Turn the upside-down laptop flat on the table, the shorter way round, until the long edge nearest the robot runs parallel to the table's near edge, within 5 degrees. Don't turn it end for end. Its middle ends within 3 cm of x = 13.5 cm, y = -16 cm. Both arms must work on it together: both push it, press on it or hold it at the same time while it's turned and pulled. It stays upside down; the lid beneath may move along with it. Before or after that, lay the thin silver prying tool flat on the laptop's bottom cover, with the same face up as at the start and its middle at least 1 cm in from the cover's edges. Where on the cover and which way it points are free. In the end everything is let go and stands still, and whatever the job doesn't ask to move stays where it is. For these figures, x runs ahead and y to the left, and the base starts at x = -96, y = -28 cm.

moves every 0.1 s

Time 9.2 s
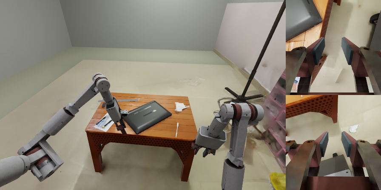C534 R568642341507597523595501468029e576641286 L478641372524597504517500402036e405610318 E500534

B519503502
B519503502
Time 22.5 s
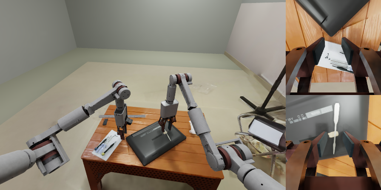C534 R537651384501600498592500539035e569609315 L475654374501600500484500401036e413604322 E500534

R521492497498479498500
R526499496498477497500 L499500501
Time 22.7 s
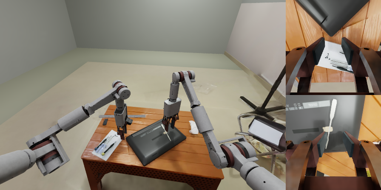C534 R542649384503600497583499555035e573609316 L475654374501600500484500401036e412604322 E500534

R528502496498476497500
R528504495498476497500
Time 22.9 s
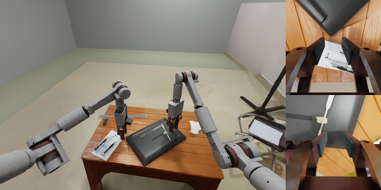C534 R548650383505600496571499570035e577610316 L475654374500600500484500401036e412604322 E500534

R528504495498477497500
R528503495498476497500
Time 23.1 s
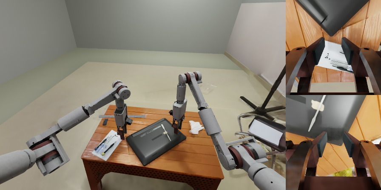C534 R554650381508600496556498583035e582612316 L475654374500600500484500401036e413604322 E500534

R528504495498476497500
R528506496498476497500 Le505502499
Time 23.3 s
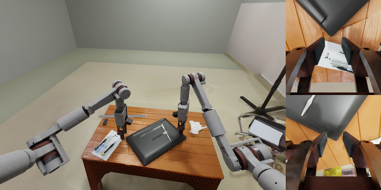C534 R560651380511599497539499592035e586614316 L475654374500600500484500401036e413604322 E500534

R524507496498479497500 Le505502499
R520508497498483498500e509509494 L501500500500500501500
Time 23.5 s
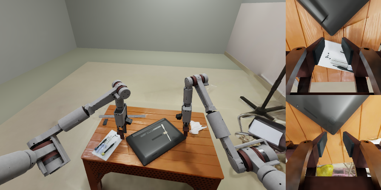C534 R565653380514599497524499597035e590615316 L475654374500600500484500401036e413604322 E500534

R513507498499489499500e503508495
R506505498499494499500
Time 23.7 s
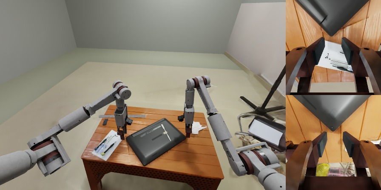C534 R567654379515599497517500598035e591617314 L475654374500600500484500401036e413604322 E500534

R504502499499497499500
hold
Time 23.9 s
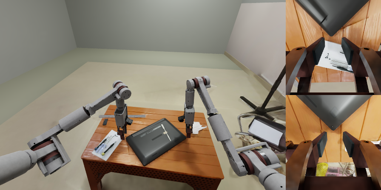C534 R568655379515599497516500599035e591617314 L475654374500600500484500401036e414604322 E500534

hold
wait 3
R502505499 L502505500
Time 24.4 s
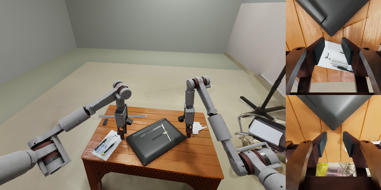C534 R568655379515599497516500599035e591617314 L475654374499600500484500401036e414604322 E500534

R504509498501500501500 L503510500499500499500
R501512498 L502512500
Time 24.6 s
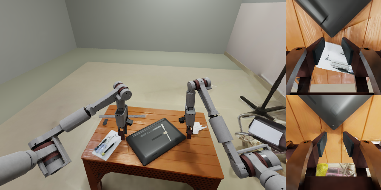C534 R569657379515599498516500599035e592619313 L476656374500600500484500401036e414605321 E500534

R498514499 L501513500
R493509501 L504509499
